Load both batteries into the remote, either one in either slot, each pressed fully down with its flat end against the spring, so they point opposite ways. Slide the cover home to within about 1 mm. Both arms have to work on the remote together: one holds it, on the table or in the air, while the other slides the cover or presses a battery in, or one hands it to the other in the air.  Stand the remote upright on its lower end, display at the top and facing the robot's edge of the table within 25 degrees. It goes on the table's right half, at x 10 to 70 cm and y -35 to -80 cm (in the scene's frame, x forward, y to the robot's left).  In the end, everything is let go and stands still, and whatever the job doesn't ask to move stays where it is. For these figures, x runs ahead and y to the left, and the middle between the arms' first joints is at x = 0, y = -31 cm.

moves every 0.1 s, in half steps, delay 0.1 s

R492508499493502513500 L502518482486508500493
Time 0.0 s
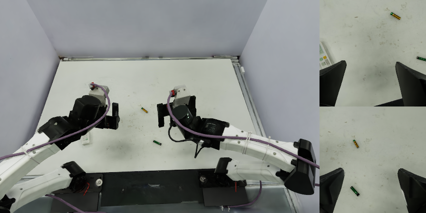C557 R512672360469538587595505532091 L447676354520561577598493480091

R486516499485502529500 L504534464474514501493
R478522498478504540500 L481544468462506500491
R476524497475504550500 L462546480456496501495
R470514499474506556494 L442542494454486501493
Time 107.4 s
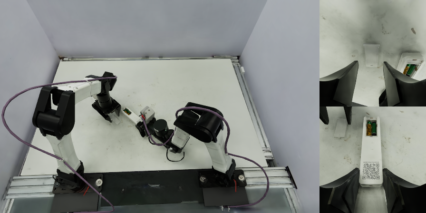C557 R474718372428522565567500574036 L441718376492599506566501575046

L502528500
L500522502
L502516502
L500512502
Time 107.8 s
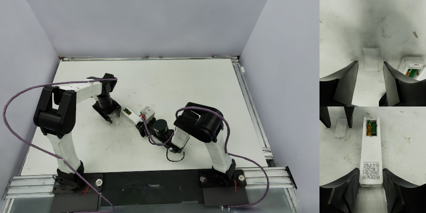C557 R474718372428522565567500574036 L441720376492599506566501575046

L500512500
L500512500
L500510498
L500510498
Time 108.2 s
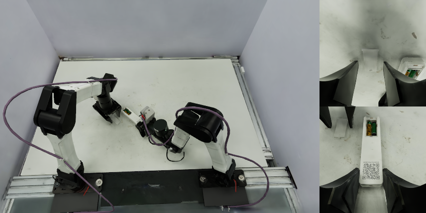C557 R474718372428522565567500574036 L441721376492599507566500575046

L500506500
hold
hold
hold
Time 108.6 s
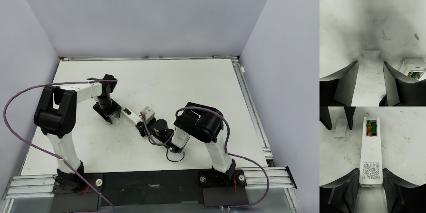C557 R474718372428522565567500574036 L440721376492599507566500575046

L502500500
L502498500
L502498500500500500465
L502498500500498500465
L500498500500498500474
L498498498500498502490
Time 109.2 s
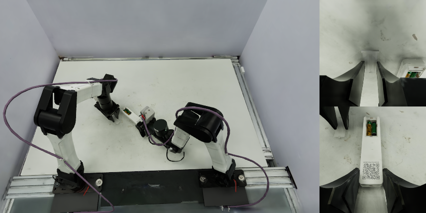C557 R474718372428522565567500574036 L441721376492599507566500575023

L498498498498498502490
L500498498500498500490
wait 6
L498472498
L498444498
L509426511
L521408530
L540420557506500499490
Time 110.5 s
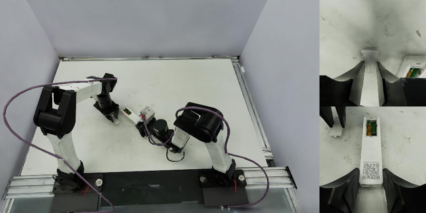C557 R474718372428522565567500574036 L441716377492599506566501576023

L548444557
L544476539
L537502526494502503490
L528504521494500503490
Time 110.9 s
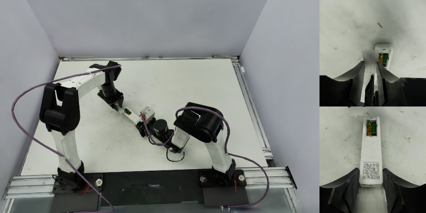C557 R474718372428522565567500574036 L447710385492599508566499575023

L529496531
L527494533
L520492522
L513500513
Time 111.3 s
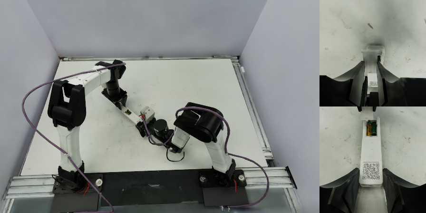C557 R474718372428522565567500574036 L451711389492599507565500576023

L509504507
L509508509
L509512509
L509516509
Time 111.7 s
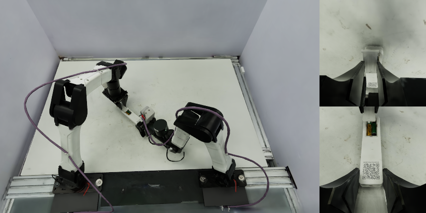C557 R474718372428522565567500574036 L451712389492599506565501576023

L509516509
L509514509
L507512507
L508510505
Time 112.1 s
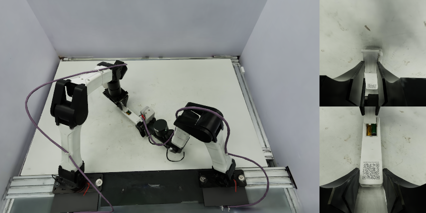C557 R474718372428522565567500574036 L451713390492599506565501576023

L508508505
L508506505
L508506505
L506506505
L504504504
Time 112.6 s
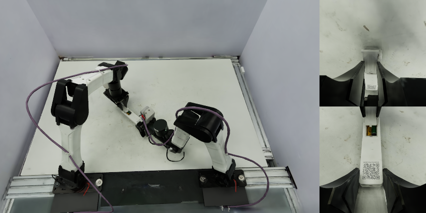C557 R474718372428522565567500574036 L452714390491599506566501575023

L500500504
hold
hold
hold
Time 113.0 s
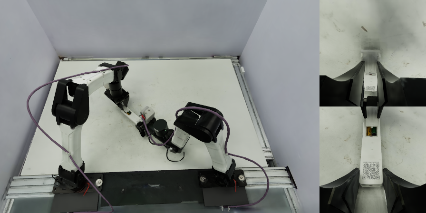C557 R474718372428522565567500574036 L452715390491599507566500575023

hold
L500502500
L500508500
L500512502
L500516500
L498518498
L498520498
L498514498
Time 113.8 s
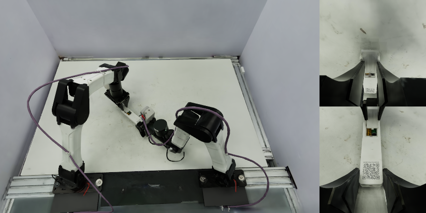C557 R474718372428522565567500574036 L452716390491599507566500575023

L500512498
L498512500
L498512500
L500512498
L498512498
L498512500
L500512498
L500504498500500500514
L500498498500500500505
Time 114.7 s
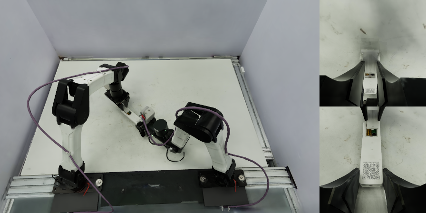C557 R474718372428522565567500574036 L452716390491599507566500575023

L500498498
L500500502
hold
hold
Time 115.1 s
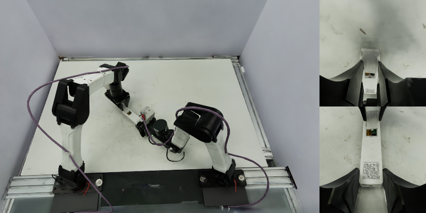C557 R474718372428522566567500574036 L452716390491599507566500575028

hold
L495500489496500502500
L490502481492500503500
L487504474487502505500
L482506466485502506500
L480508460483502508500
L475510451479502510500
L475500451479502510500
L475490453479502510500
L475480453479502510500
L477470453479502510500
L466466482485502506509
L460464518496502502509
L458464556506502497516
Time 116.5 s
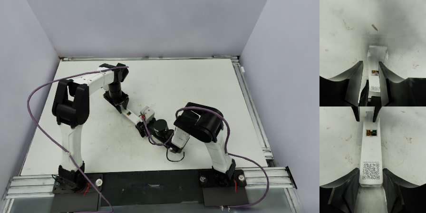C557 R474718371427522565566500575036 L450714387489599501566507575035

L455470568511502495510
L464476552506504497507
L476490538504506496500
L487498529504506496500
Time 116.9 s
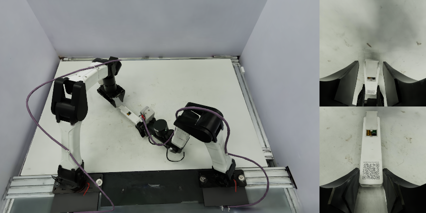C557 R474718371427522565566500575036 L443713396490599505564502577045

L489506523504506496500
L494500521504504496500
L494500519504504496500
L497502514504504496500
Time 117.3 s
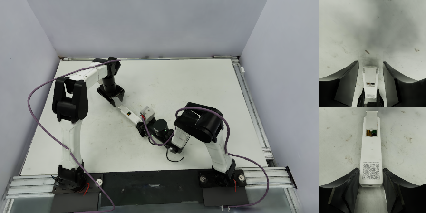C557 R474718371427522565566500575036 L442716398490599505565502576045

L499504512504504496500
L499508508502504496500
L498512504
L498512502
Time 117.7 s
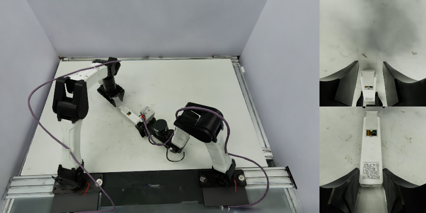C557 R474718371427522565567500575036 L443718399490599507565501576045

L498508502
hold
L498496502
L496494500
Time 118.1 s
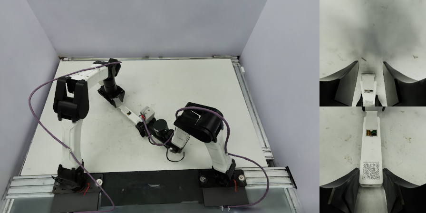C557 R474718371427522565567500574036 L443719399490599507565501576045

L496494500
L498496500
L500496498
L502496498
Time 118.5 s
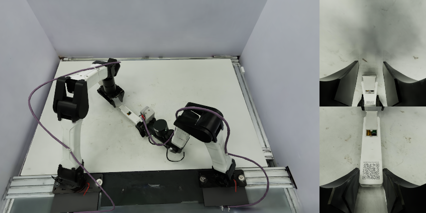C557 R474718371428522565567500574036 L442719399491599507566501575045

L502496498
L502496498
L502496500
L500496500
